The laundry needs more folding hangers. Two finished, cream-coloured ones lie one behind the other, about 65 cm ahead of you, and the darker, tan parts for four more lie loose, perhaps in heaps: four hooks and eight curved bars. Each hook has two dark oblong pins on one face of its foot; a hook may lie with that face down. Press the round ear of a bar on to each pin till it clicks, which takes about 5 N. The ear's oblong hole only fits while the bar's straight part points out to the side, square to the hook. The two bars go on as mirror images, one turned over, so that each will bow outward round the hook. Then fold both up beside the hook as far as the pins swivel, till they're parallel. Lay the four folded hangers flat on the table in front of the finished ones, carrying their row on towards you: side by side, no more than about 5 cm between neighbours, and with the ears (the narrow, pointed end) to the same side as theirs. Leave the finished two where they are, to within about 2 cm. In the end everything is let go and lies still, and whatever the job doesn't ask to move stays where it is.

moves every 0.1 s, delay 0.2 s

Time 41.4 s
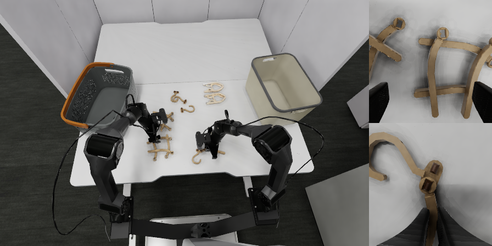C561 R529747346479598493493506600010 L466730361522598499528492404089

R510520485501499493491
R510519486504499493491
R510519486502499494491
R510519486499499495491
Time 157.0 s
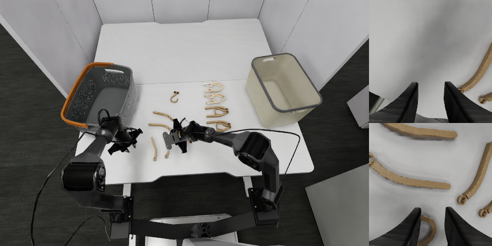C561 R486732356464589528468460586026 L438723339508600497578496562028

R486491496508478490500
R487492496507477491500
R487492496507477491500
R488493496507477491500
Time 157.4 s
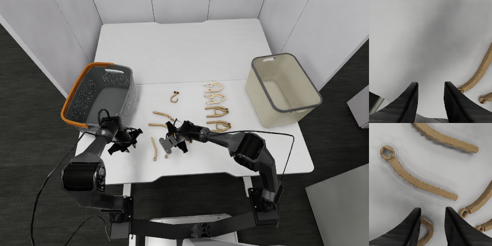C561 R484733353471593523444464575026 L438723339508600497578496562028

R488494495506478491500
R488495495505477491500
R489495495505477490500
R489496495505477490500
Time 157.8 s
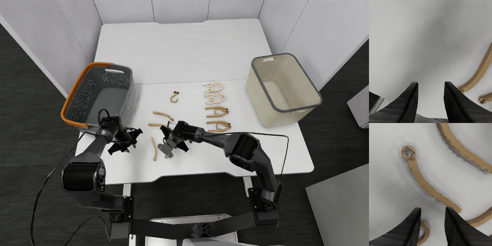C561 R484734350478596519424471558026 L438723339508600497578496562028

R490497494504477491500
R490498495504478492500
R491496498504484495500
R491497500503487497500
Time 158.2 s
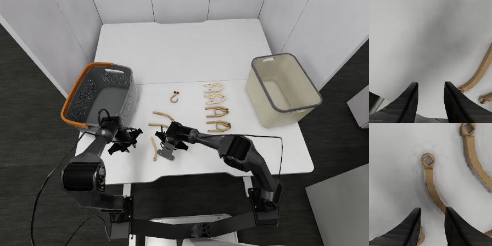C561 R483735347487598514409483538026 L438723339508600497578496562028

R492497501503489497500
R491498501503488497500
R491499500503488497500
R491498501503490499500
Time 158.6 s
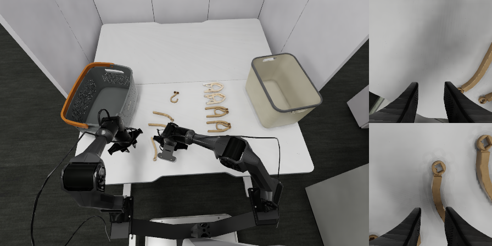C561 R483737345493599512404490525026 L438723339508600497578496562028

R492495503504494501500
R491493505504496502500
R491492505504497503500
R491492505504498503500
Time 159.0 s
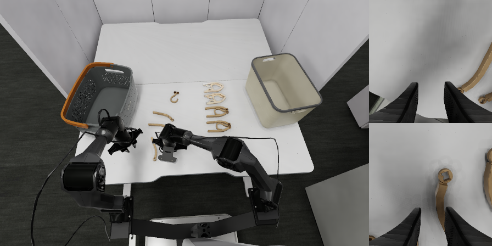C561 R483739344497599510402495518026 L438723339508600497578496562028

R491492505504498503500
R492492505504498503500
R494494504503499503500
R496496502
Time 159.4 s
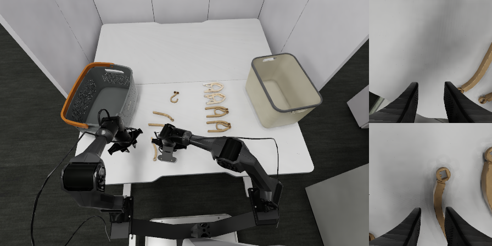C561 R482738344496599512402494517026 L438723339508600497578496562028

R497497502
R499497501
R499497500
hold
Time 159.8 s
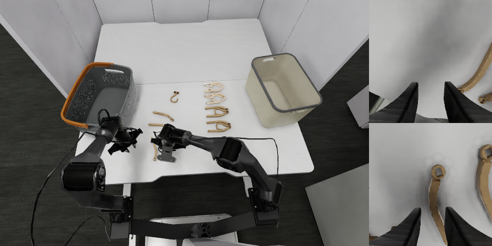C561 R481738345495599513401493516026 L438723339508600497578496562028

hold
hold
hold
hold
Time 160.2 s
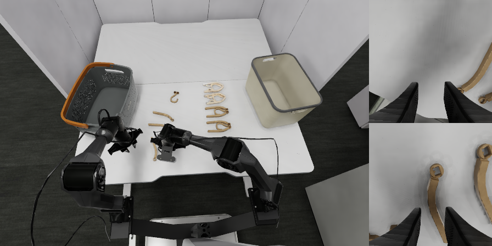C561 R481737345494599514402492516026 L438723339508600497578496562028

R500513500501499499500
R499525500502498499500
R500530500
R501533500
R502527500
R502519500
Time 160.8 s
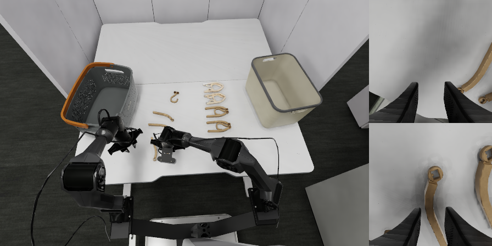C561 R480741345493598516401491513026 L438723339508600497578496562028

R502513500
R503510500
R503510500
R504509500
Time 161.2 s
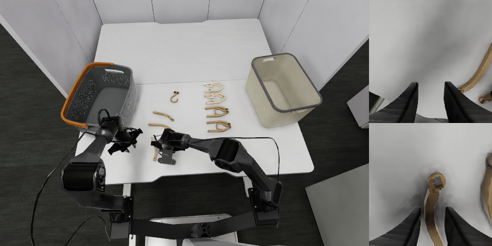C561 R480745346493598516401491513026 L438723339508600497578496562028

R504509500
R503507500
R502505500500501499474
R501502500500501500474
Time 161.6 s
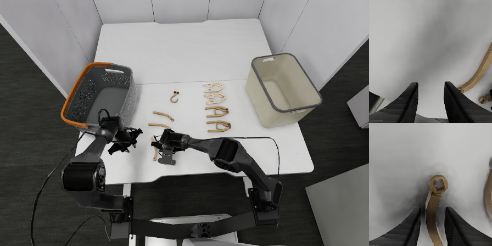C561 R480747345494599516401492513026 L438723339508600497578496562028

R501501500500500500488
R501501500500500500491
R500500499500500500492
R500500499500500500492
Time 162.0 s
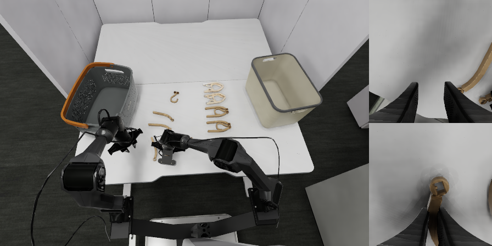C561 R480747345494599516401492514010 L438723339508600497578496562028

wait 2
R501488500
R501475500
R508463507500502500492
R513451514500504500492
R520455523500506501492
R527464528500508501492
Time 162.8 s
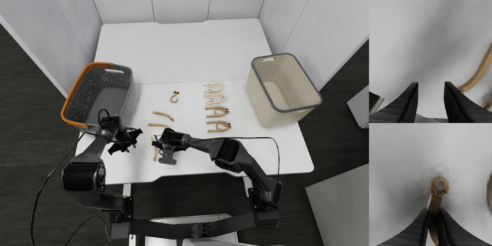C561 R482743346496599515401493515010 L438723339508600497578496562028

R527474527499508501492
R529482526499508500492
R531487525498508500492
R531489523498508500492
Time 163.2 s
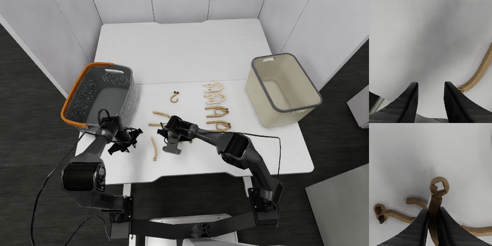C561 R489734355496599517403493523010 L438723339508600497578496562028

R532492524498508500492
R530495523498508500492
R527497520498507500492
R519496514499505501492
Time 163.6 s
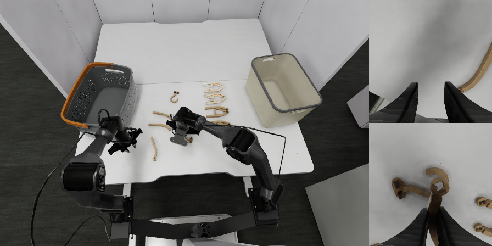C561 R500733364499599516406494533010 L438723339508600497578496562028

R514498511499504501492
R511498509499503502492
R509499508500503502492
R507499507
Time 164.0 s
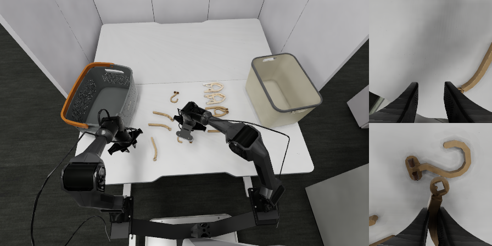C561 R507734370502599514408496539010 L438723339508600497578496562028

R506498507500502502492
R504497507
R504497506500502502492
R504497506
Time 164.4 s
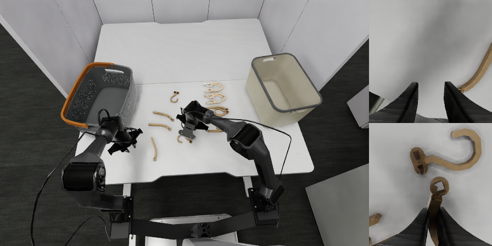C561 R510736372502599514409496542010 L438723339508600497578496562028

R504499506
R502498504
R499497502
R498497500
